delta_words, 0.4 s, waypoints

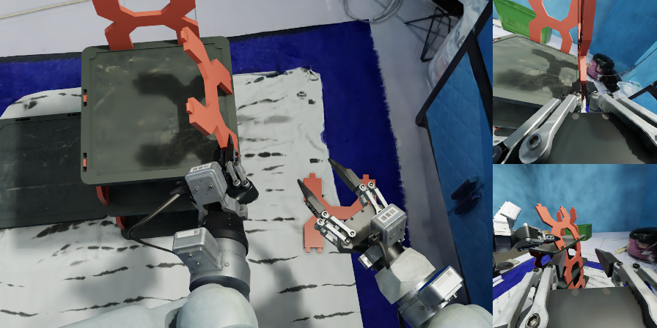R 103 828 312, -60 0 80, 80 9 60, 57. L -29 826 367, 2 29 96, 92 -38 10, 6. Camera 1188, 0 93 37, 100 0 0

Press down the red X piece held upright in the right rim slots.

R right 0 tipaway 0 open 1 L right 2 down 2 near 2 tipnear 1 cw 1 tipleft 3 close 6
